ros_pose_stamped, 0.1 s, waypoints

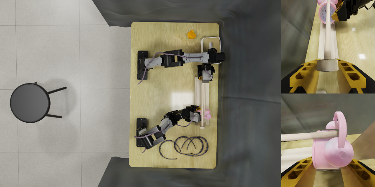R 378 -84 77, 89 5 -44, -1 -99 -13, 47. L 402 143 108, 3 -74 -67, -100 -2 -2, 33. Camera 28 108 2028, -2 -3 -100, 100 1 -2
right_pose: {position: {x: 0.3775, y: -0.0841, z: 0.0769}, orientation: {x: -0.849, y: 0.037, z: -0.524, w: 0.053}}
right_gripper: {position: 0.0467}
left_pose: {position: {x: 0.4021, y: 0.1432, z: 0.1077}, orientation: {x: 0.650, y: -0.641, z: 0.296, w: 0.280}}
left_gripper: {position: 0.0330}

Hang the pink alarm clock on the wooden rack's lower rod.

right_pose: {position: {x: 0.3708, y: -0.0662, z: 0.0672}, orientation: {x: -0.860, y: 0.029, z: -0.509, w: 0.039}}
right_gripper: {position: 0.0303}
left_pose: {position: {x: 0.4009, y: 0.1412, z: 0.1073}, orientation: {x: 0.652, y: -0.639, z: 0.297, w: 0.281}}
left_gripper: {position: 0.0199}
